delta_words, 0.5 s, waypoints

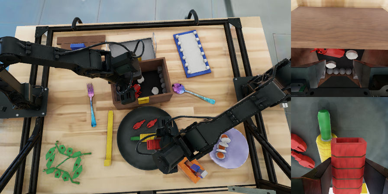R 40 681 7, -44 90 -1, 5 1 -100, 35. L -52 677 246, 43 90 7, -19 1 98, 59. Camera 748, 0 96 27, 100 0 0

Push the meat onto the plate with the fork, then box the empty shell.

R close 35 L left 27 up 56 near 3 cw 10 tipright 3 close 25
